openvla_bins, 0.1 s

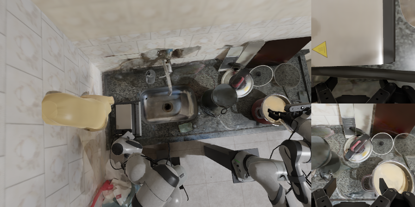R 690 32 1029, -2 -37 93, 99 -10 -2, 88. L -216 269 1364, 0 3 100, 100 -3 0, 88. Camera 1440, 0 -14 -99

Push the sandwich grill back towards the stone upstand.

128 128 128 128 128 128 255 127 120 127 129 128 128 254
